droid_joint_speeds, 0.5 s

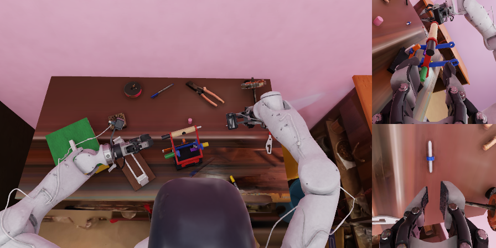R joints 15 -59 -33 -50 -58 -55 0, 613 -266 76, 26 24 -94, 94 15 30, 18. L joints 24 -28 -6 -89 -39 -41 -22, 466 140 180, 34 -94 -6, -50 -24 83, 34. Camera 78 14 1111, 45 -2 -90, -1 -100 1

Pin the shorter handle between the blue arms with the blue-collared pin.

[0.02, -0.08, -0.15, 0.08, 0.07, 0.02, -0.07, 0.86, 0.01, 0.04, -0.01, -0.03, 0.05, 0.01, 0.02, 0.71]
